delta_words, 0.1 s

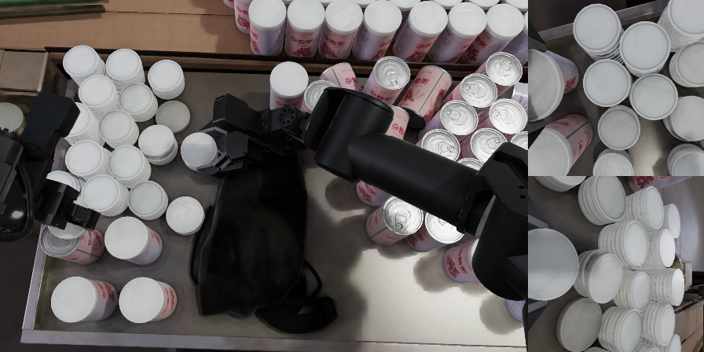R -109 773 286, -81 58 2, 2 0 100, 63. L -293 654 139, 0 100 0, 96 0 -26, 63. Camera 794, 0 96 29, 100 0 0

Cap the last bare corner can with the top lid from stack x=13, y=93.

R right 0 tipaway 0 close 5 L left 23 up 1 near 25 cw 2 close 34
